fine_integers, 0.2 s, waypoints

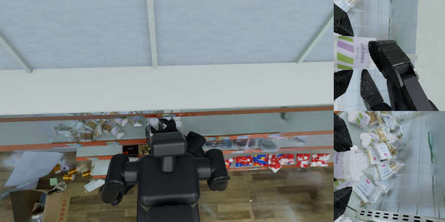R 382 66 144, 69 63 -36, 64 -76 -10, 73. L 388 70 117, 93 -5 37, -5 -100 0, 58. Camera -191 16 1289, 50 -3 -87, -5 -100 0
38159,6583,14421,-21492,-6988,-14209,7334,38845,6986,11750,17352,-427,25615,5814

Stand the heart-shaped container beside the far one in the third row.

38260,6614,14396,-21423,-7053,-14296,4170,38843,7010,11731,17355,-441,25620,4210
